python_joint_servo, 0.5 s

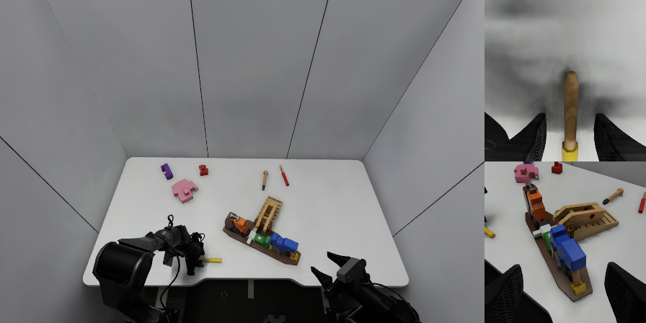R joints 33 14 -16 9 35 -11, 135 -198 217, 70 55 -45, 61 -79 0, 62. L joints -14 94 -32 -28 31 -82, 206 192 18, -1 -26 -97, 100 0 -1, 35. Camera -101 59 970, 63 -2 -77, 0 -100 2
right.servo_j([0.568, 0.243, -0.285, 0.161, 0.611, -0.190])
right.gripper.move(0.062)
left.servo_j([-0.242, 1.634, -0.557, -0.484, 0.534, -1.425])
left.gripper.move(0.035)

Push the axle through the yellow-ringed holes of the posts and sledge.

left.servo_j([-0.244, 1.638, -0.557, -0.484, 0.530, -1.421])
left.gripper.move(0.000)
